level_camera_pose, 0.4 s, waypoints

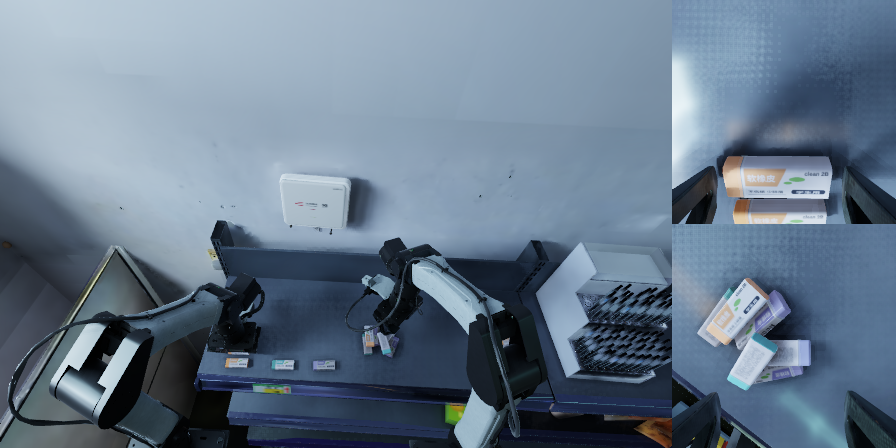R 166 800 385, -8 99 -8, 70 11 71, 71. L -227 869 340, -1 100 -1, 100 1 -3, 71. Camera 887, 2 75 67, 100 -3 0
R542700346492599492570511571071 L443717335499600499600501497071

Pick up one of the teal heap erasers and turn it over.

R542700345491599495572510568039 L443715335500600502600500497071
